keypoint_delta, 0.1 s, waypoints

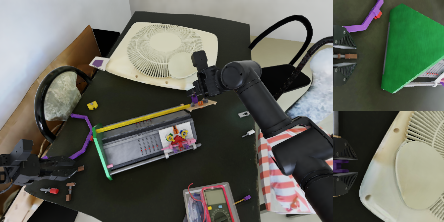R 125 664 574, -16 85 50, 95 -1 33, 25. L -357 698 234, 58 76 30, 46 0 -89, 28. Camera 750, 0 82 58, 100 0 0

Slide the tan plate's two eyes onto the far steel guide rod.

R480501492521499509475500493 L500500500501500496497500504
